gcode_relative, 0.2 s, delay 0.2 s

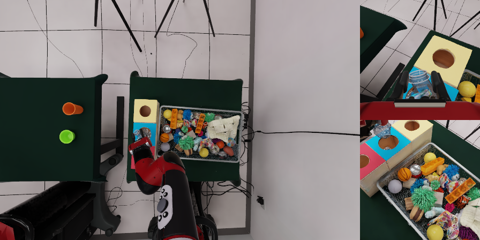R 597 226 256, 68 33 -66, 43 -90 0, 33. Camera 656 29 1036, 0 -2 -100, -2 -100 2

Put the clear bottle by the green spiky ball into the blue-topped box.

G91 G1 X-0.5 Y0.4 Z-12.1 A0.0 B0.0 C0.0 S26.3
